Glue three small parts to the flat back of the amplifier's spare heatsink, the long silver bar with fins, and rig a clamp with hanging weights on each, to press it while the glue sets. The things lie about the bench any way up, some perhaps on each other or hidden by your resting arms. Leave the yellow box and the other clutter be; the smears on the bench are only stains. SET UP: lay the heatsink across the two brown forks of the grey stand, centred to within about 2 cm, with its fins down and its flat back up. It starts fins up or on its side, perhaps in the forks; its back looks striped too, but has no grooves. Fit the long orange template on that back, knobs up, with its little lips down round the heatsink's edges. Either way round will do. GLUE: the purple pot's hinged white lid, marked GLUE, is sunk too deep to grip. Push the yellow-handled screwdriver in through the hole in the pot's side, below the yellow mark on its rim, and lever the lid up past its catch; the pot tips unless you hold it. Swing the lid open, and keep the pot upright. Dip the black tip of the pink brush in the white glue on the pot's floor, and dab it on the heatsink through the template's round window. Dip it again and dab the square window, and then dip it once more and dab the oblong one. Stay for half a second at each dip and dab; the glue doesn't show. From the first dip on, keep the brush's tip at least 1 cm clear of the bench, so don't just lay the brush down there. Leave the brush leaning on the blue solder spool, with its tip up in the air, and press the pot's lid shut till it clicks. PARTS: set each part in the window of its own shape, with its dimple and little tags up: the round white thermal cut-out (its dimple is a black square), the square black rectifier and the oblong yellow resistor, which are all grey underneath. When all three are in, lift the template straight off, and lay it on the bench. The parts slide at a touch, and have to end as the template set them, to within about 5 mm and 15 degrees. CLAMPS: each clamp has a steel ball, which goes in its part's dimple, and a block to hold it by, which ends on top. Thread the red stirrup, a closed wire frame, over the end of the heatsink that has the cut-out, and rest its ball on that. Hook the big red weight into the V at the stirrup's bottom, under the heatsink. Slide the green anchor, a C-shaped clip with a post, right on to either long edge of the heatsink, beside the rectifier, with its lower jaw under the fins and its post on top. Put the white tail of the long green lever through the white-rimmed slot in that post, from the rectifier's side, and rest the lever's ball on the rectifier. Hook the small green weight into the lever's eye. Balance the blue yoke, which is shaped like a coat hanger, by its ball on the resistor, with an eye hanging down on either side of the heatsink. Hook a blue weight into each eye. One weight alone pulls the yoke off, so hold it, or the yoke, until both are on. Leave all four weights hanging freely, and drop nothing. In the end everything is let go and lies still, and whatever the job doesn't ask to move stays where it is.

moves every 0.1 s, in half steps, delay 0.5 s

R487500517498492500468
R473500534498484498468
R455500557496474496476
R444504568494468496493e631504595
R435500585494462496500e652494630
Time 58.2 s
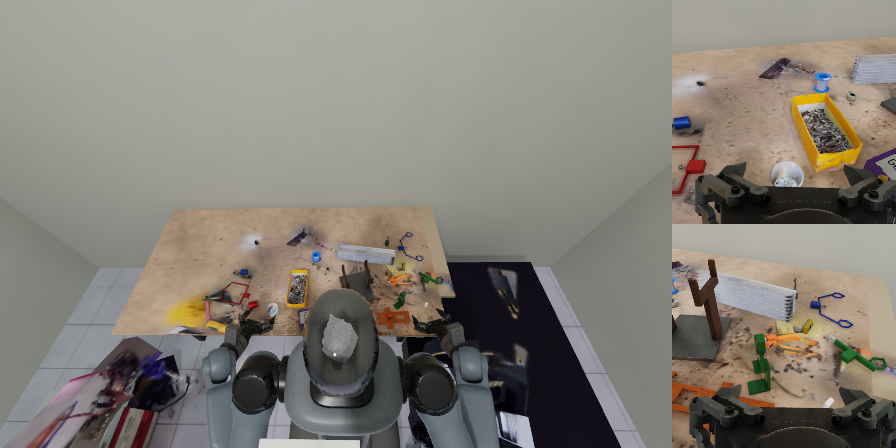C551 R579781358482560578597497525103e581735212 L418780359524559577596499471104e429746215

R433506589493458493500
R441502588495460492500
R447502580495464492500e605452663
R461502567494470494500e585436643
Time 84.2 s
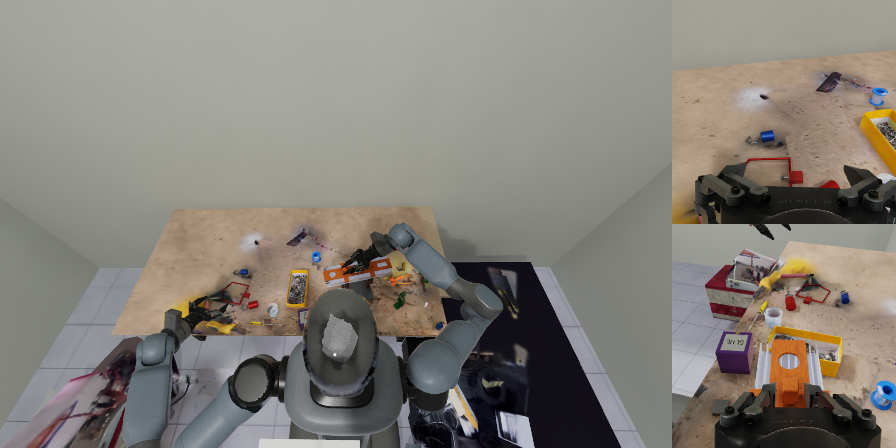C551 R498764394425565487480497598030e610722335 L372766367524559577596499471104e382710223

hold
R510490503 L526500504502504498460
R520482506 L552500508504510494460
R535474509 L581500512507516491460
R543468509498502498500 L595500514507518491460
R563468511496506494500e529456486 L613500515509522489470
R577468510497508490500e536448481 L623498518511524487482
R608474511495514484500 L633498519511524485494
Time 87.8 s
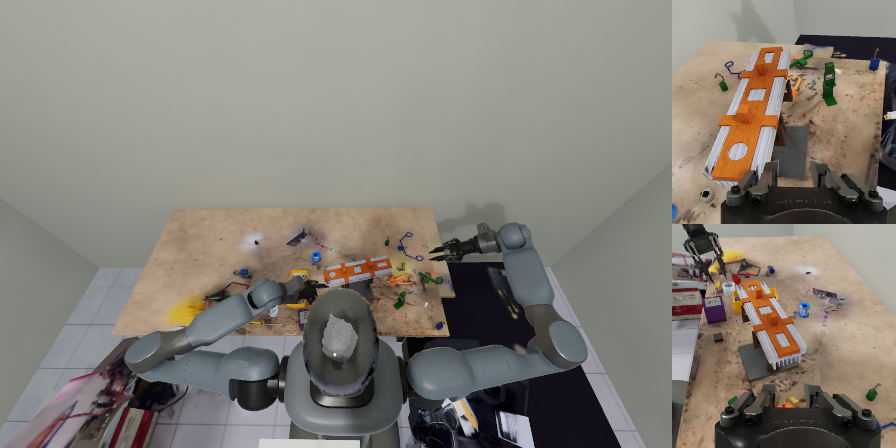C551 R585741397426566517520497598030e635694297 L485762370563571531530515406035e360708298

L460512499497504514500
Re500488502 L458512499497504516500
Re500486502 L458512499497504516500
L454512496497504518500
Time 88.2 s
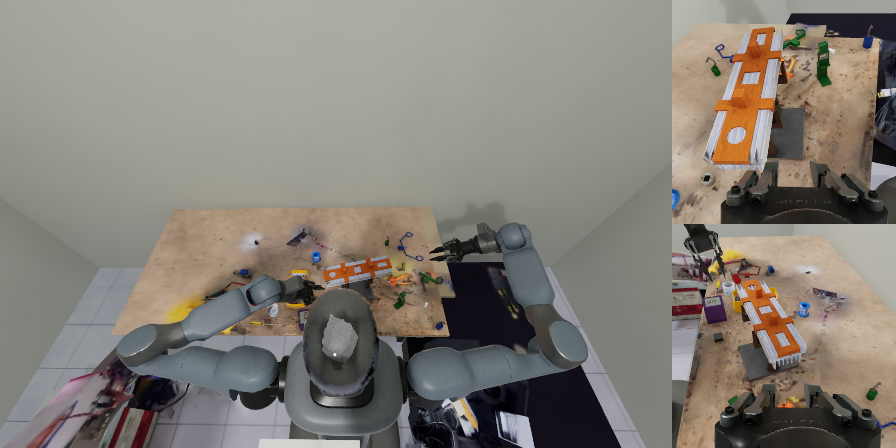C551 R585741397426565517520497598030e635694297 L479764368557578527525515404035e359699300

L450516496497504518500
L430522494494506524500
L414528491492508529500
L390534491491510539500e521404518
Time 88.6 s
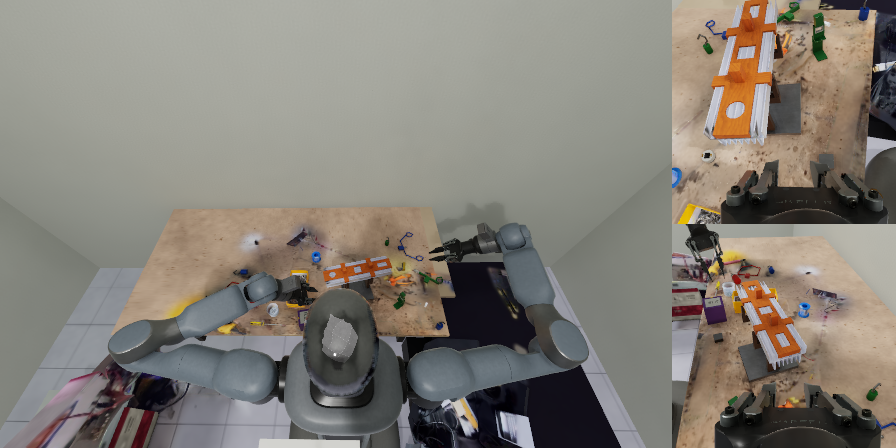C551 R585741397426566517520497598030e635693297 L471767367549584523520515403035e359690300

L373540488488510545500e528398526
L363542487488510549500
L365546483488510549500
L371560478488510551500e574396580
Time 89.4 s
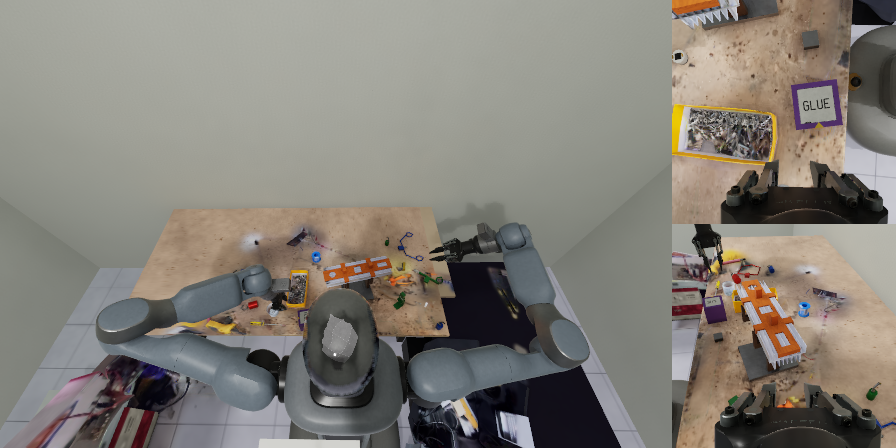C551 R585741397426565517520497598030e635692297 L432781362504600507501507400035e369661309

Re500486504 L453534484496502522500e582492573
L475518492499502510500
L490506495
hold
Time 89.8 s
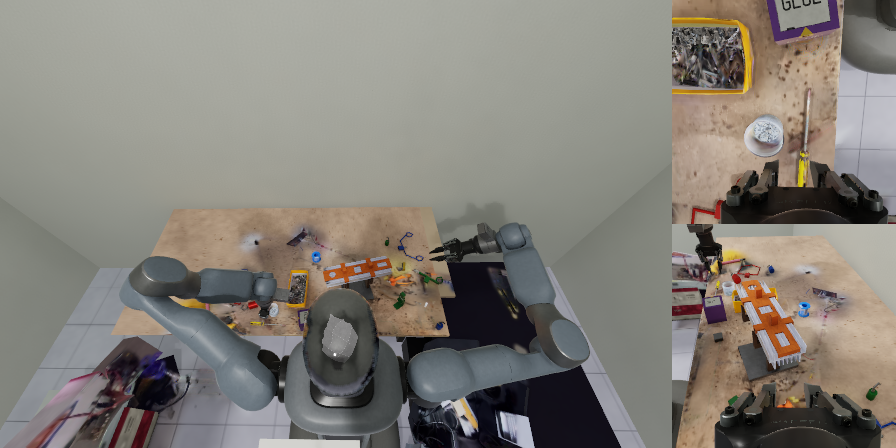C551 R585741397426565517520497598030e635692297 L411793357473596502496501400035e386646328

hold
hold
hold
hold
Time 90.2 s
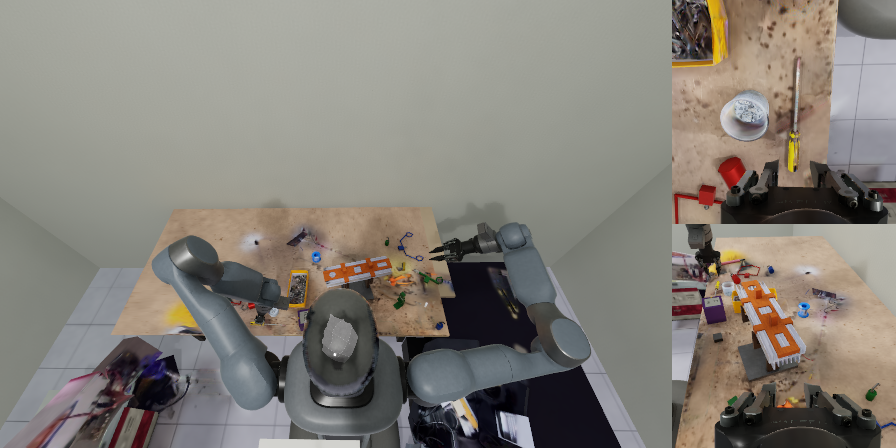C551 R585741397426565517520497598030e635691297 L405798355464593501495499400035e398644339

hold
L492522499
L486540499
L486534495e531514535
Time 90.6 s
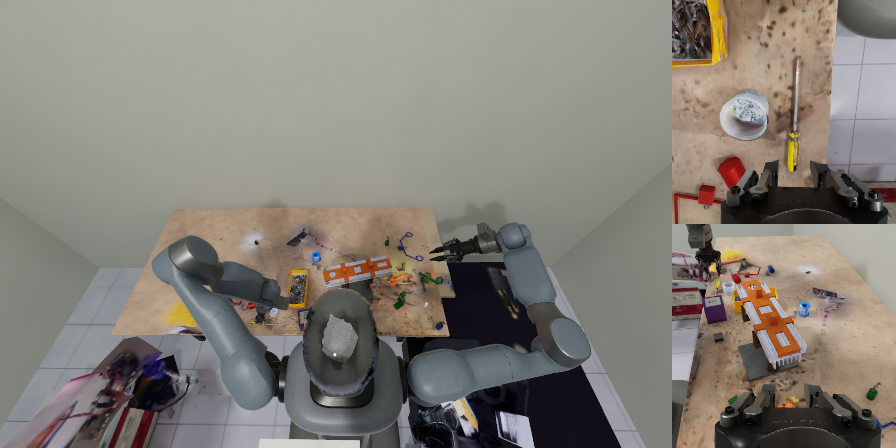C551 R585741397426565517520497598030e635691297 L405798355464593501495499400035e398644339

L488528499e545504536
L486526503
L486528497
L492518499e538506527
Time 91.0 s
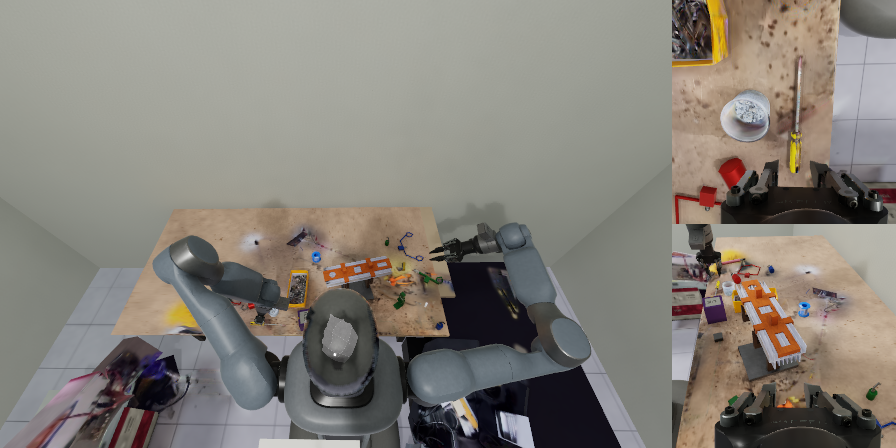C551 R585741397426565517520497598030e635691297 L404801355465593502494500400035e399646341

L494514500e550500530
L490512501
L490514497
L494512500e527508518
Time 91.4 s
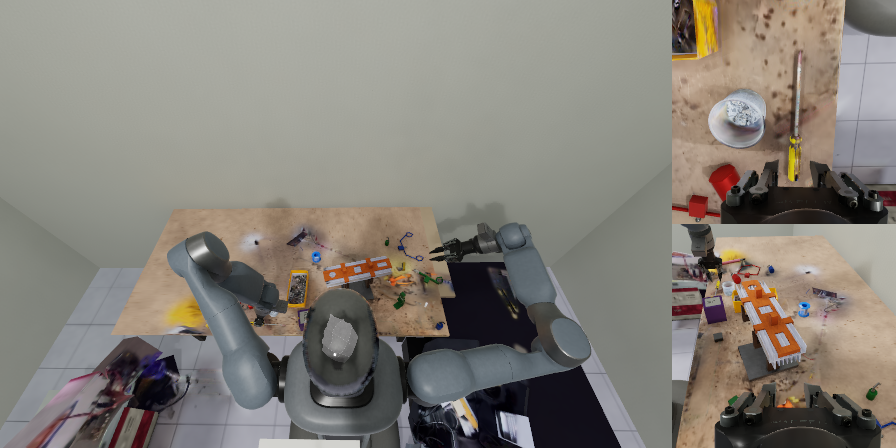C551 R585741397426565517520497598030e635691297 L402807355464593501495499400035e404648346

L494512500e534506521
L494508500
L494508498
L496508500
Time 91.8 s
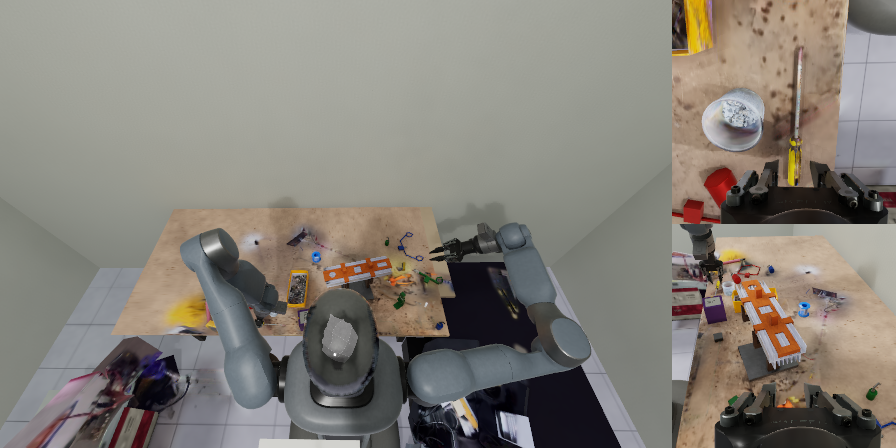C551 R585741397426565517520497598030e635691297 L401809355464593501495499400035e409649350

L498506500498500502465e515504509
L498502500498500502465e515500507
L498500500500500500476
L498500498500500500486
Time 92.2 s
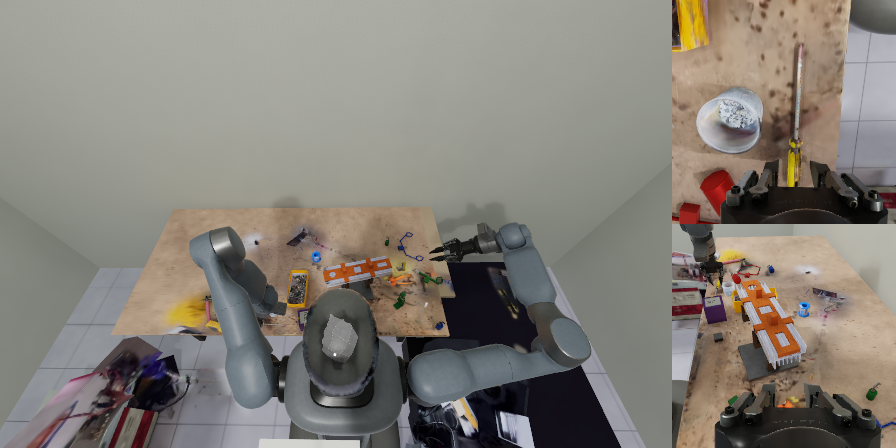C551 R585741397426565517520497598030e635691297 L401811355465593501495499400035e413650352

L500500500500500500486
L500500500500500500486
hold
hold
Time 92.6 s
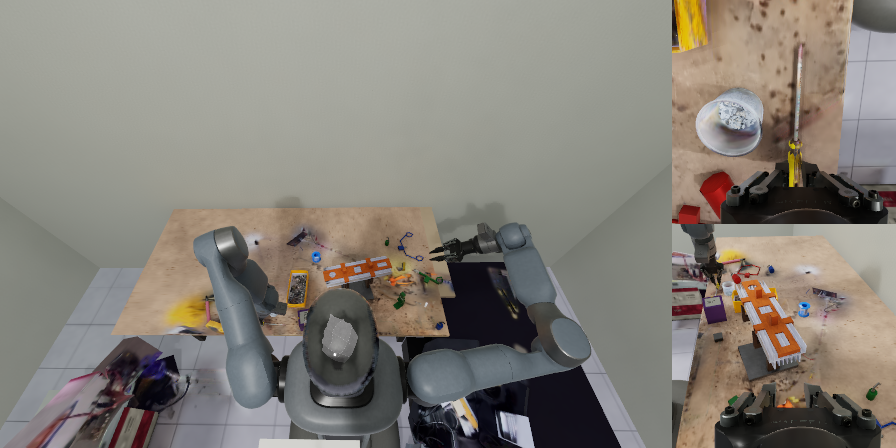C551 R585741397426565517520497598030e635691297 L400812355464593501495499400015e414651353

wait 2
R476504498498494498540 L500488500
R454508494496488494540 L500476500
R425514490497482490540 L502466498496498500490
R413514489497480488533 L502462494492496499490
R395518484495476486521 L504464494484494499490
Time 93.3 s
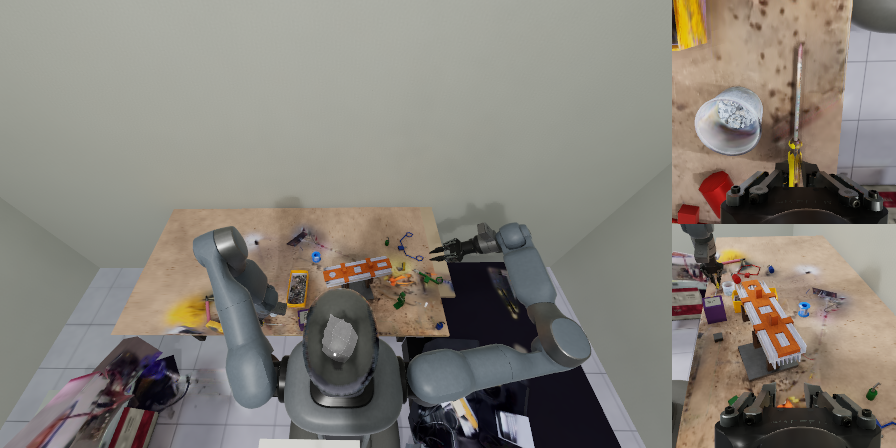C551 R585741397426565517520497598030e635691297 L400812355464593501495499400015e414650353

R385520483495474486511 L507468491476490498490
R380526474497474488500 L508472497472488500490
R382530469499476490500 L510476497470486500490
R385536455502480494500 L512480495468484497490e489520509
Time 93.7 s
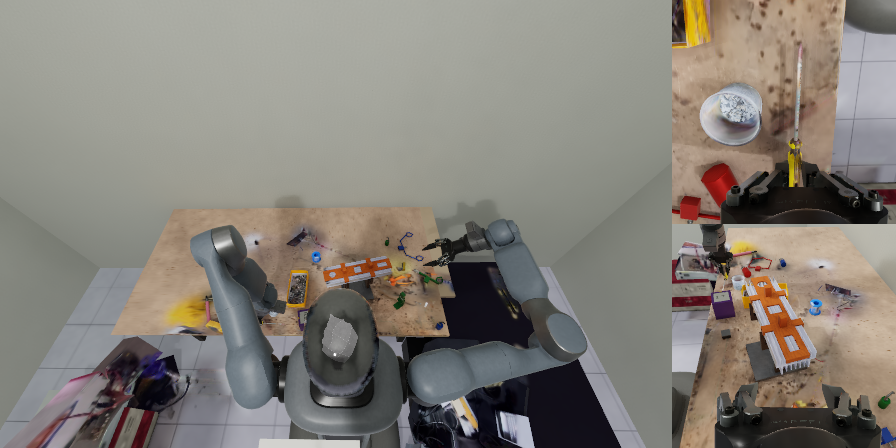C551 R574743396430570509510498599080e633690302 L401806354464593497496496400015e416646351

R384542445504484498500 L511480493466484497490e477530512
R395550431506490504500 L516484497470486498490
R400550426507492509500 L520490504476488498490
R412550423507494513500 L526500506484492499490e497534518
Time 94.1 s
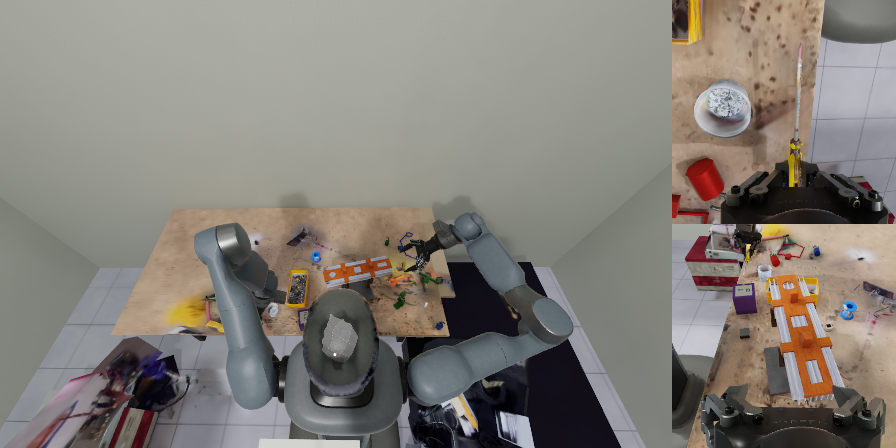C551 R552748392436577496494500600090e631691311 L403799350466591474505474404015e419643351

R416548423507496513500 L527510508490496499490e491532515
R418550421507498513500 L532514507
R414550417509496515500e506536476 L530514506
R409556414507496517500e501544484 L518508505
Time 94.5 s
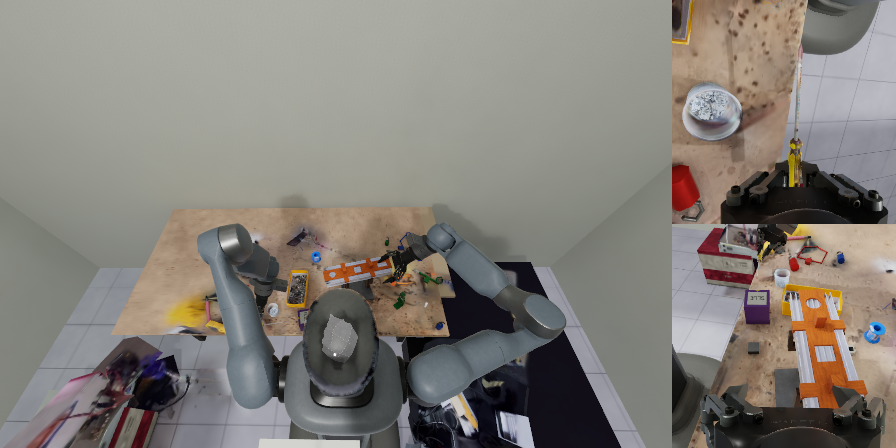C551 R531757382434575497488494599090e630693312 L406795347472582451514453413015e419648354

R402558416507498519500 L506504502
R397564430500496520500
R394570441494494520500
R396580476484494519500
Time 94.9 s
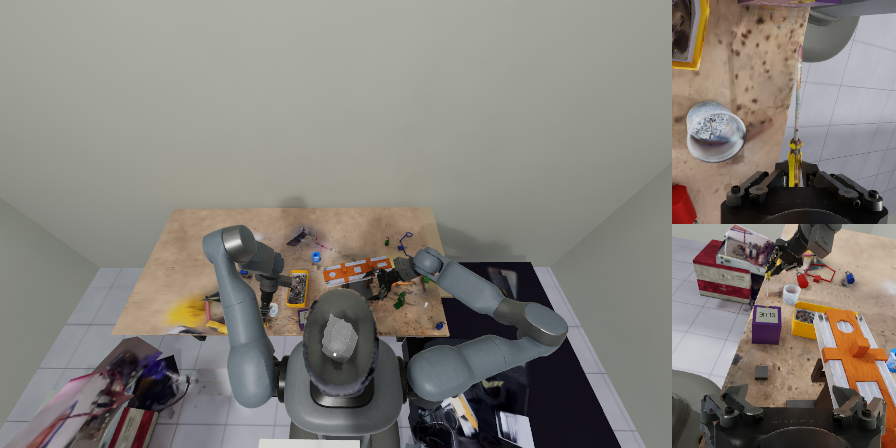C551 R514767369427569502488485598090e631697308 L411797348473580446516449416015e419653356

R396586498478492520500
R416578519479494516500e429596565
R438568521481494511500e434584543
R456548523485496509500
